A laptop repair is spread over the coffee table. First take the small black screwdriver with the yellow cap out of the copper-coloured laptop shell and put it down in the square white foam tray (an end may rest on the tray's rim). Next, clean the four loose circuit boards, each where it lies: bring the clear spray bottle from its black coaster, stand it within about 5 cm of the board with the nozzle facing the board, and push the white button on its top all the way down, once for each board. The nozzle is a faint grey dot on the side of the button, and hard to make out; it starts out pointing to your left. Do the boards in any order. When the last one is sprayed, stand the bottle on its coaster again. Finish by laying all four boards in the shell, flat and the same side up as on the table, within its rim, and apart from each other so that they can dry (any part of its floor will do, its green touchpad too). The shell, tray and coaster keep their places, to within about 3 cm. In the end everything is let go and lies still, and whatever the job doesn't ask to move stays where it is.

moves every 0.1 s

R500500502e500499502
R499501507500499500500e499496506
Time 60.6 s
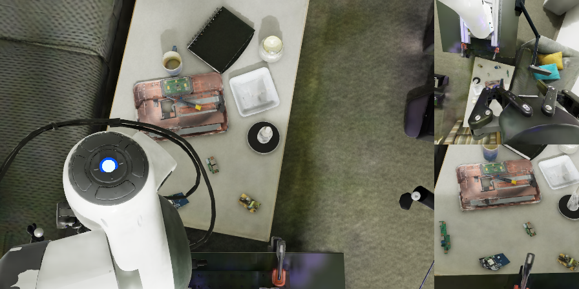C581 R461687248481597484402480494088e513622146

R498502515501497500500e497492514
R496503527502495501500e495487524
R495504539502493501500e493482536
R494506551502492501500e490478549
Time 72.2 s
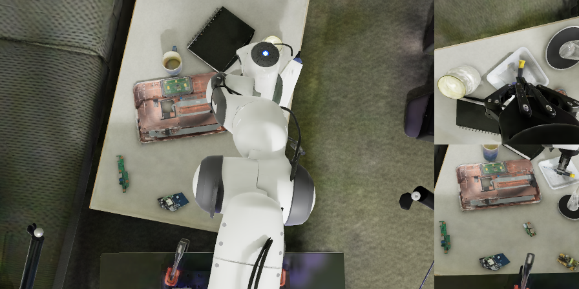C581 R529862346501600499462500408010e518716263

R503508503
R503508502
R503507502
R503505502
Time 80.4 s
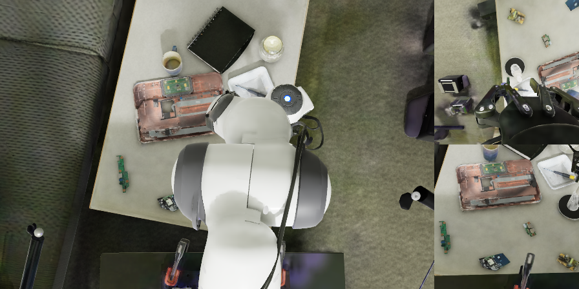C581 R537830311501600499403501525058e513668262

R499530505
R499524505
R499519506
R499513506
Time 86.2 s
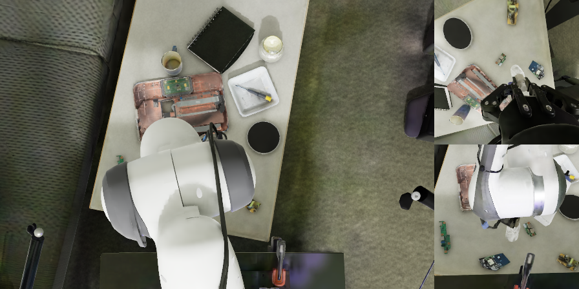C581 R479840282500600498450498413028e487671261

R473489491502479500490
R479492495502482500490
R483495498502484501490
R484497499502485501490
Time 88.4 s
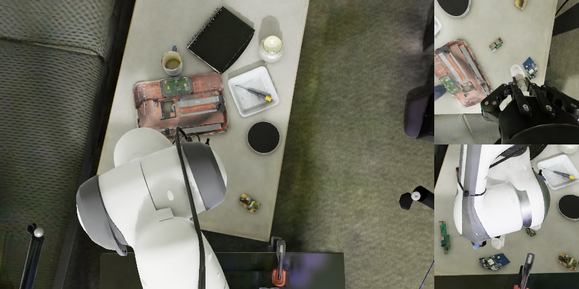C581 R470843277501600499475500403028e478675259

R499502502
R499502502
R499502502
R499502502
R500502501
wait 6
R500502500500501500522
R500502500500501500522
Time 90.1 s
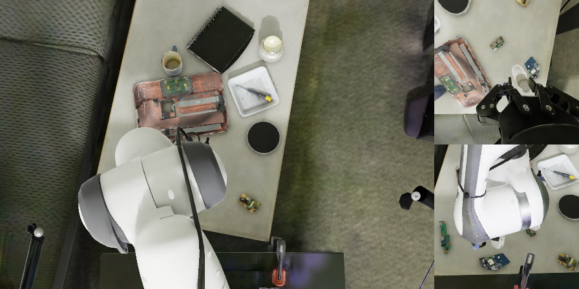C581 R469845278500600500475500403050e478677260

R500494498
R500494498
R500494498
R500494498
R500494498
R500495498
R503484498
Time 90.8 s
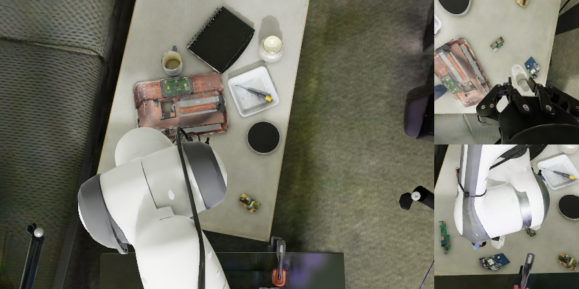C581 R469844278500600500475500403050e478675259

R505475498
R505462499
R504454499
R502456498
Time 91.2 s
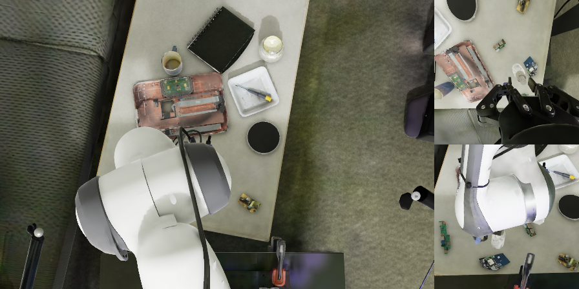C581 R470835279500600502475502403050e480668258

R502462496
R501480495497499500460
R501495496497499499460
R501505496497500499460
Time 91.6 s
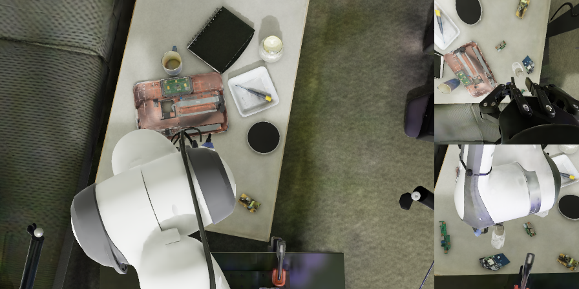C581 R470828279500600502475502403031e481660255

R500509497497499499464
R500509498498499500474
R500509499498500500484
R500509499498500500495
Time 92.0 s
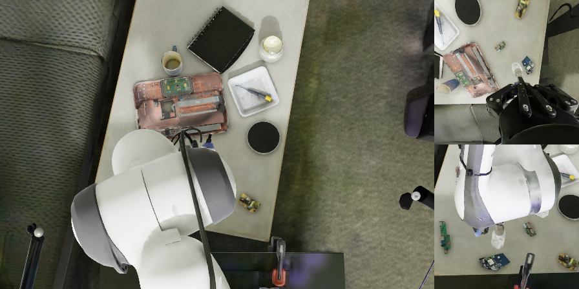C581 R471828279500600502475501403000e481660255

R500509499
R499509499
R499508499
R498507502
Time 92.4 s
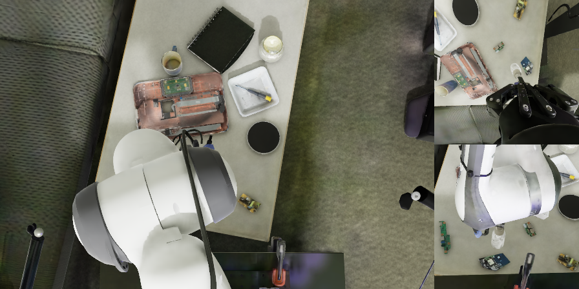C581 R471829277500600500474500403000e481661255

R498505503
R499506503
R500507502
R500506501
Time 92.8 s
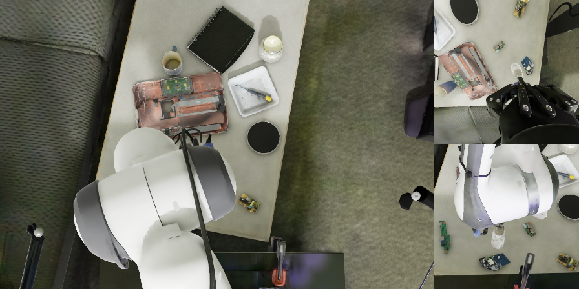C581 R470831278500600500474500403000e481663256

R501506500
R501506499
R501506499
R501508498
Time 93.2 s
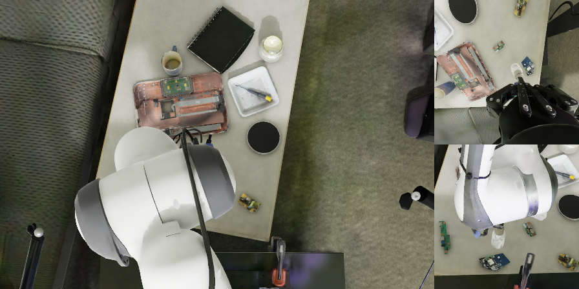C581 R470832278500600499474499403000e481664257

R501508498
R501508498
R501507498
R501505498
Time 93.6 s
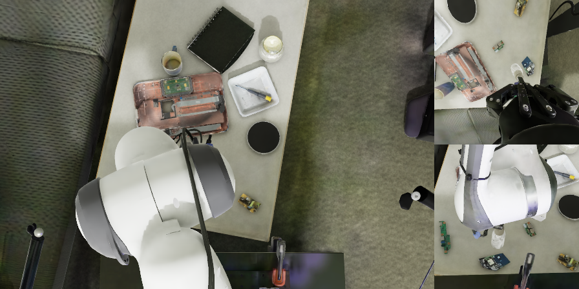C581 R470833278500600499474499403000e481665257

R501505498
R501505498
R501505498
R501505498
R501505498
R501505498
R501505498
R501505498
R501505498
R501505498
R501505498
R501497498
R501490498
R501486498
R501483498
R501483498
R501483498
R501484498500499500540
R501485498500499500540
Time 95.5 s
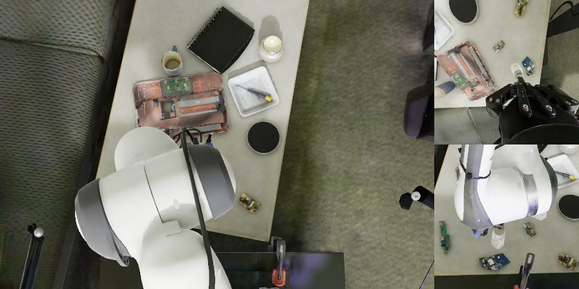C581 R470832278500600500475500403007e481664257

R501487498500499500540
R501491497500499500537
R501494498500500500527
R500497499500500500517
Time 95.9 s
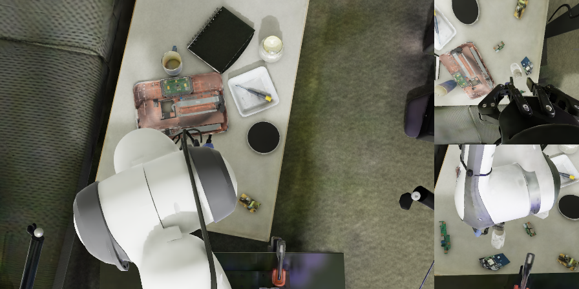C581 R471829278500600500475500403046e481661256

R500500501500500500508
hold
R500502501
R500502501
R500502501
R500502501
R500502501
R500502501
R500512501
R499522501
R499523501
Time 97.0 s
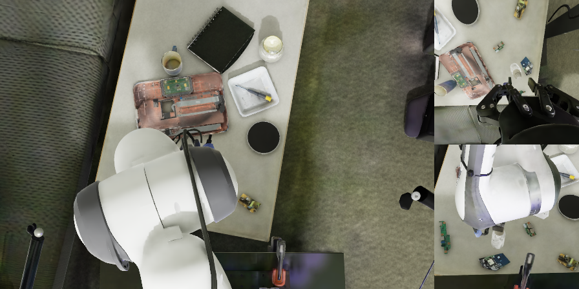C581 R471830277500600499475499403050e481662256

R499528502
R499529503
R499528504
R499524504
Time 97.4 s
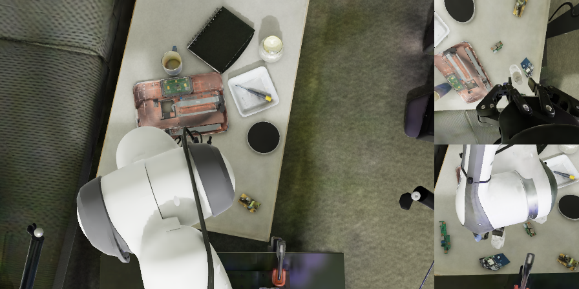C581 R471836277500600498475498403050e481667258

R499521504
R499519505
R499517505
R499515505
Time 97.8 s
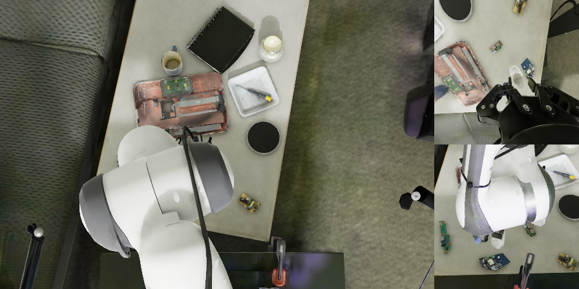C581 R471839277500600497475497403050e480671259

R499515505
R499515505
R499514505503500500500
R499513504503500500500
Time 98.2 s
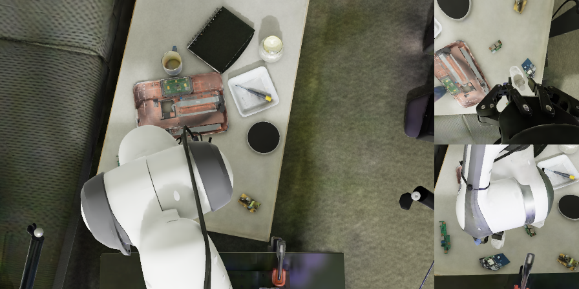C581 R471841277500600497475497403050e480673259

R499511504503500500500
R499509504503500500500
R499507504503500500500
R499507504503500500500
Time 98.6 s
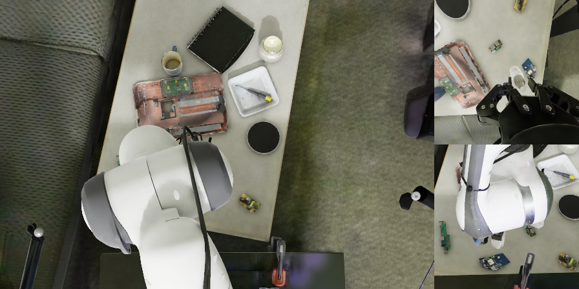C581 R471842277500600497475497403050e480674260

R499506504503500500500
R500506503
R500505502
R500503501
